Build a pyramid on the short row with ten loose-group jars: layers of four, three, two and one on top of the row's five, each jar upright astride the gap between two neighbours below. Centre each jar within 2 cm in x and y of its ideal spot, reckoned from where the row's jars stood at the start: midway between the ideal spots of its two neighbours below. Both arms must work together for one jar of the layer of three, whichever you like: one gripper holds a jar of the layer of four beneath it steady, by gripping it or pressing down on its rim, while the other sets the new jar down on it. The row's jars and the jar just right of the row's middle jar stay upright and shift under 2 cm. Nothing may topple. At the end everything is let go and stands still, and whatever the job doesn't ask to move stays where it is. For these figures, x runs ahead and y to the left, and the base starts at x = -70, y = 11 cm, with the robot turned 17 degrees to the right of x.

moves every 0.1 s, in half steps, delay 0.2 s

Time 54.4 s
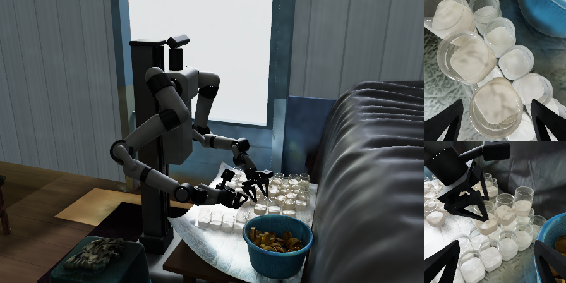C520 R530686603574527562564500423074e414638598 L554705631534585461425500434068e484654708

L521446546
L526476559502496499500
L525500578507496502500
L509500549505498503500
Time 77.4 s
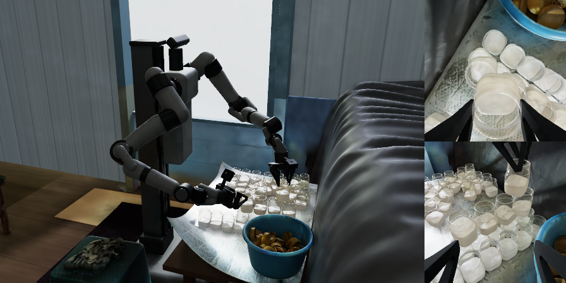C520 R530686603574527562564500423074e414638598 L576686624509595471404500472045e531619703

L498510494
L498506494
L497504495
L495504497
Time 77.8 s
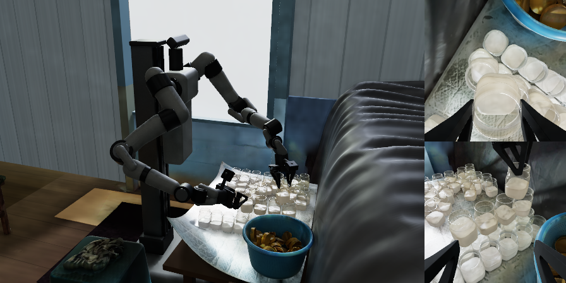C520 R530686603574527562564500423074e414638598 L577688623509595470404501472045e531620703

L496502499
L496502499
L495504497
L496504499
L496502499
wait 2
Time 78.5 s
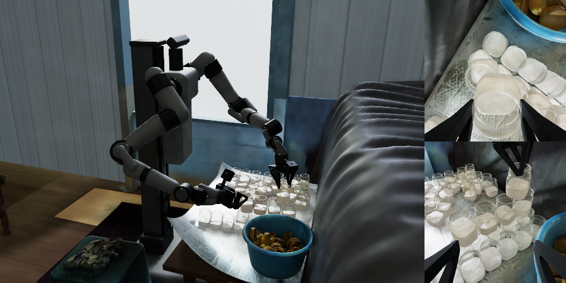C520 R530686603574527562564500423074e414638598 L577688623509595470404501472045e530620703

hold
L498502501500500500525
L498500501500500500525
L502476499500498500516
L508452500
L507458527495490497500
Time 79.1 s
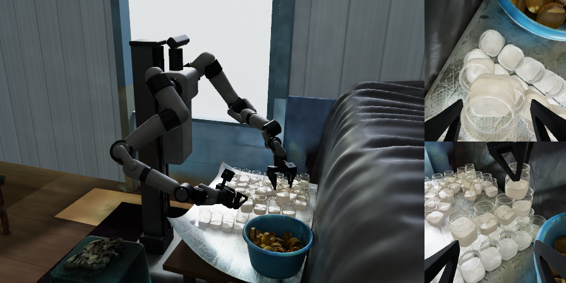C520 R530686603574527562564500423074e414638598 L575689623508595471404500472068e530620703

L518472561495478495500
L516510583497472497500
L506538583498472501500
L503536572496476501500e468536550
